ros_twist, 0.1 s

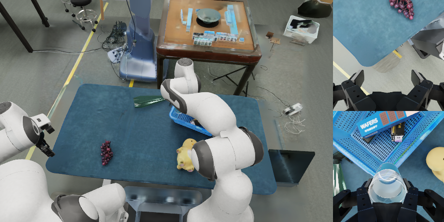R 590 -71 248, 0 0 -100, -93 -37 0, 51. L 226 542 309, -3 -1 -100, -62 -78 3, 85. Camera -84 -29 1194, 55 3 -84, 8 -100 2

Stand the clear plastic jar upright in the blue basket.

right_twist: {linear: {x: 0.075, y: -0.085, z: -0.214}, angular: {x: 0.00, y: -0.06, z: 0.04}}
right_gripper: {position: 0.011}
left_twist: {linear: {x: 0.000, y: 0.000, z: 0.000}, angular: {x: 0.00, y: 0.00, z: 0.00}}
left_gripper: {position: 0.085}
